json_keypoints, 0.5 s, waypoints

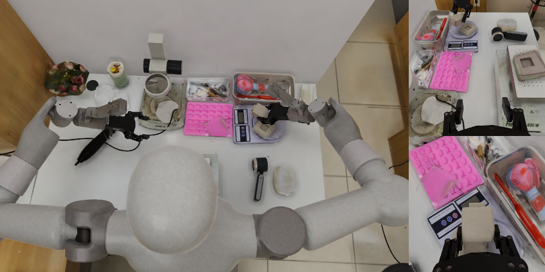R 471 -267 121, 31 58 -75, 88 -47 0, 45. L 348 162 238, 9 -83 -55, -99 -11 0, 61. Camera -46 -40 1261, 34 0 -94, 4 -100 1
{"right": {"points": [434.0, -336.7, 210.9, 442.8, -251.6, 120.8, 499.9, -282.2, 120.7]}, "left": {"points": [336.9, 262.0, 304.0, 307.6, 157.8, 238.4, 388.1, 166.6, 238.4]}}

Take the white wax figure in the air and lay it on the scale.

{"right": {"points": [446.8, -386.4, 190.5, 482.3, -314.5, 100.7, 499.0, -325.6, 100.6]}, "left": {"points": [336.9, 262.1, 304.1, 307.0, 157.7, 238.5, 388.9, 166.8, 238.5]}}
